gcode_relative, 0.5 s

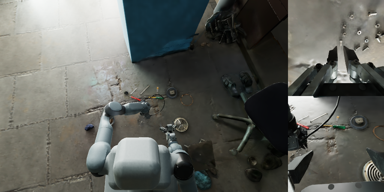R 296 -216 228, 80 11 -59, 14 -99 2, 101. L 405 -23 20, 0 1 -100, -39 92 0, 12. Camera 77 -24 1554, 33 0 -94, 0 -100 0

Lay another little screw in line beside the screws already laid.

T2 G91 G1 X-1.1 Y0.0 Z-7.8 A-0.1 B0.1 C0.1 S12.1
